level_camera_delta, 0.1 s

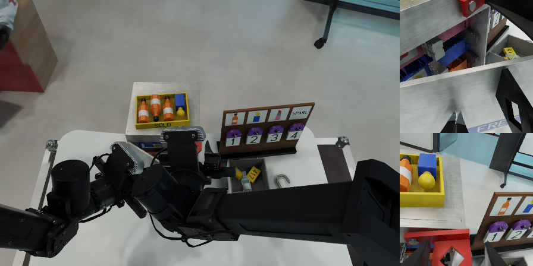R -3 569 367, 14 29 95, 98 -17 -9, 45. L -105 639 345, 68 38 63, 68 1 -74, 0. Camera 780, 1 82 58, 100 -1 0

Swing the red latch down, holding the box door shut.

R497503503499498500501 L512500518506504494500
